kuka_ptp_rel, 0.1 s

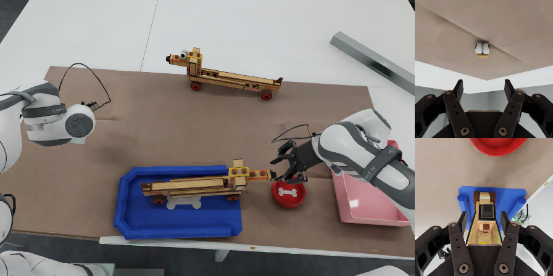R joints 28 -26 -21 -149 33 120 73, 369 -223 167, -9 57 -81, -99 -16 -1, 59. L joints -15 -4 21 -138 91 159 66, 585 518 135, 60 45 -66, -64 77 -6, 70. Camera 0 -1 975, 51 1 -86, 6 -100 2

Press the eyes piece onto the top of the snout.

R: PTP_REL {A1 -0.02, A2 -0.03, A3 -0.07, A4 0.01, A5 0.09, A6 -0.05, A7 0.11}
R: GRIP(59.5)
L: PTP_REL {A1 0.15, A2 1.56, A3 0.00, A4 0.84, A5 5.57, A6 -0.39, A7 -4.64}
L: GRIP(70.1)
